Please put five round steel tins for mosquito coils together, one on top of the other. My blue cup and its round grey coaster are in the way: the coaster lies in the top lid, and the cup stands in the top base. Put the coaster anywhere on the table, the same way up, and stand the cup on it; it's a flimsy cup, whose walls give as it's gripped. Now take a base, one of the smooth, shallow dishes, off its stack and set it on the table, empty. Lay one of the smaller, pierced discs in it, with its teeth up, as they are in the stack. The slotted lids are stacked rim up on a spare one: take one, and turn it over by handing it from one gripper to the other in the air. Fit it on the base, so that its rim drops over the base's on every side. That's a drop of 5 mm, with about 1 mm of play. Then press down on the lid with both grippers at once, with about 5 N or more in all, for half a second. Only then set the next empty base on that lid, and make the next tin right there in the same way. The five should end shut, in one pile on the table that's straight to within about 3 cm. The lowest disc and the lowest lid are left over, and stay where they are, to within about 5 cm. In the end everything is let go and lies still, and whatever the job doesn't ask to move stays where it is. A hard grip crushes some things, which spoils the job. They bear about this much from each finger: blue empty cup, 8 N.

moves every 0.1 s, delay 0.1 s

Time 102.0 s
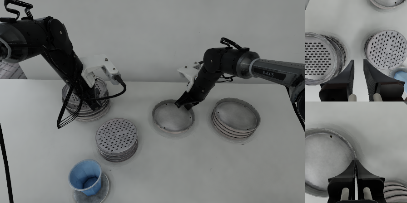C545 R532617355484597518578501562002 L459596337521597514554501416017

R494494505
R496492505
R498490504
R499488504
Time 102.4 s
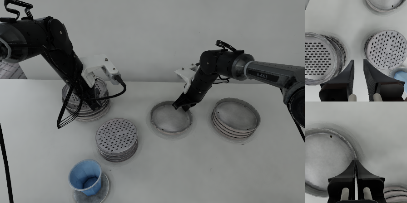C545 R531619356485597517578501563002 L459596337521597514554501416017

R499487504
R500487504
R500487504
R500489503
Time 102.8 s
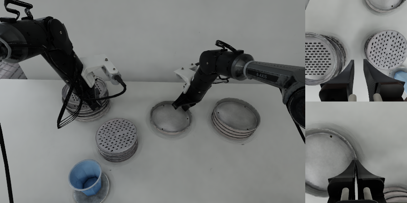C545 R531619356484597518578501563002 L459596337521597514554501416017

R500491502
R500493501
R500496500
hold
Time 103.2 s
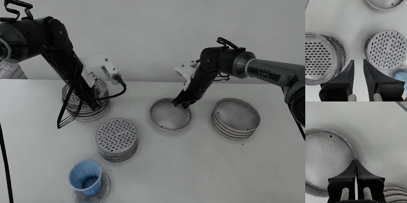C545 R530616357484597520578500563002 L459596337521597514554501416017

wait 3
R500505499
R500508499
R501511499
R500513499
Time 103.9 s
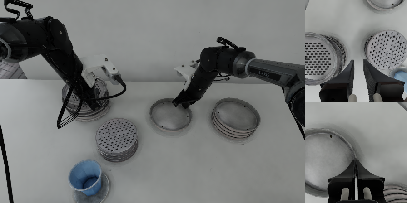C545 R531617356484597519578500563002 L459596337521597514554501416017

R500513500
R500514501
R500515501
R500513501
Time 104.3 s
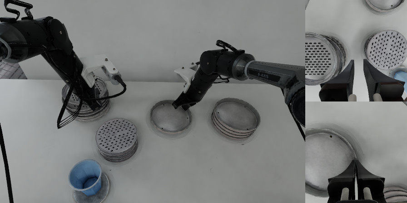C545 R531619356484597520578500562002 L459596337521597514554501416017

R500511500
R500509500
R499508500
R500508501
R500508501
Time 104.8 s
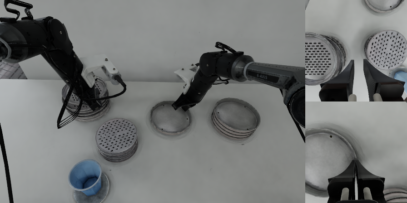C545 R531620356484597520578500562002 L459596337521597514554501416017

R500507500
R500505500
R499502500
hold
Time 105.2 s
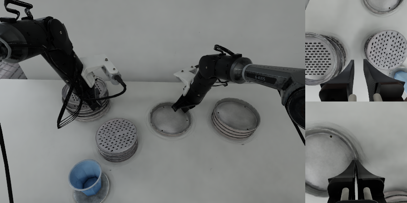C545 R531622356484597520578500562002 L459596337521597514554501416017

hold
R500500500500499500540
R500500500499499500540
R500500500499500500540
R499500500499500500533
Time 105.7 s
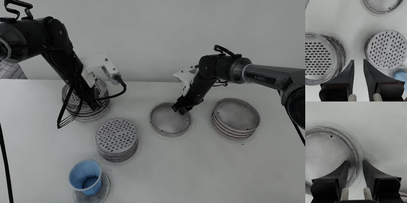C545 R531622356485597520577500563052 L459596337521597514554501416017

R499499499499501500520
R500498499499501500508
R501499498
hold
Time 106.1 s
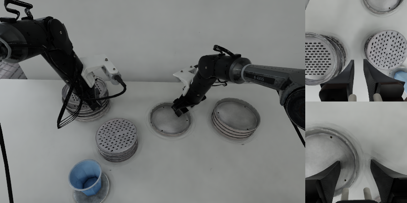C545 R531622357485597519577500563065 L459596337521597514554501416017

hold
R500492499
R500485499
R495476494504496500500
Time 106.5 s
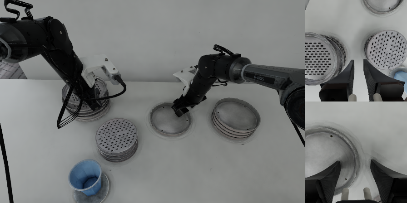C545 R531621356485597518578500563065 L459596337521597514554501416017

R491469490508492500500
R486473485512486499500
R484481485515481499500
R483488485517479498500
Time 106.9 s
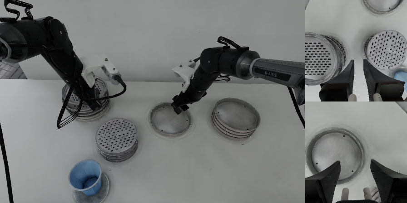C545 R527612351482595524571496571065 L459596337521597514554501416017

R483491485518478497500
R482491486519478497500
R482490487519478498500
R482489487520479498500
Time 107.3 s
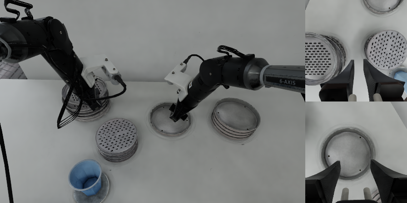C545 R521610344477591534552483584065 L459596337521597514554501416017

R482489487520479498500
R481489487521479498500
R481490488521479498500
R480490488522479498500
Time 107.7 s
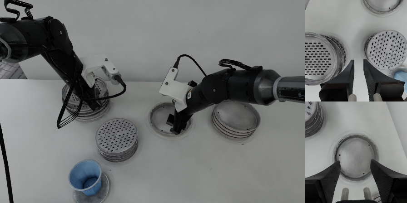C545 R515607336469584544529465589065 L459596337521597514554501416017

R480489488522480499500
R479488488522480499500
R479488487522480499500
R478487487523480499500
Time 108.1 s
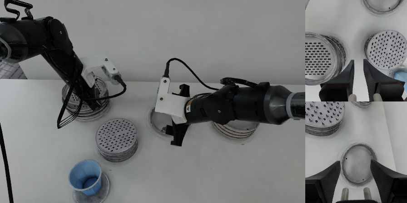C545 R510604330460576551509448585065 L459596337521597514554501416017

R477487486524480500500
R477487486524481500500
R476486486524481501500
R477485486524482501500
